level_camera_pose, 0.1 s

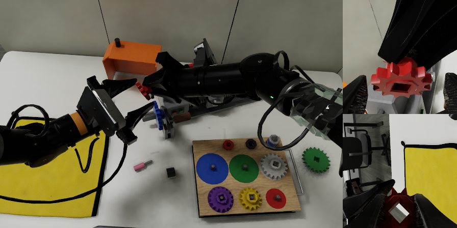R -41 453 340, -85 45 26, 45 89 -7, 24. L -67 463 321, 78 14 61, 58 20 -79, 60. Camera 708, 0 86 51, 100 0 0
R490613335415545526545589493024 L483616330578514561558520421060

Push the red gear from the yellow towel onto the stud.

R490613335415545526545589493000 L484616332578514561558521422059
